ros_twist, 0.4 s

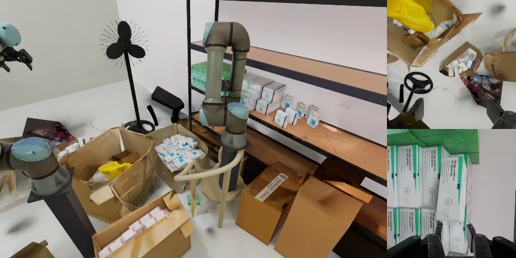R 353 -696 838, 33 -90 -28, 9 -26 96, 36. L 371 529 1087, 48 -2 -88, 2 100 -2, 87. Camera -802 60 1399, 77 -27 -57, -33 -94 0

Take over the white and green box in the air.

right_twist: {linear: {x: 0.012, y: 0.007, z: 0.007}, angular: {x: -0.05, y: 0.00, z: 0.00}}
right_gripper: {position: 0.068}
left_twist: {linear: {x: 0.000, y: 0.000, z: 0.000}, angular: {x: 0.00, y: 0.00, z: 0.00}}
left_gripper: {position: 0.087}
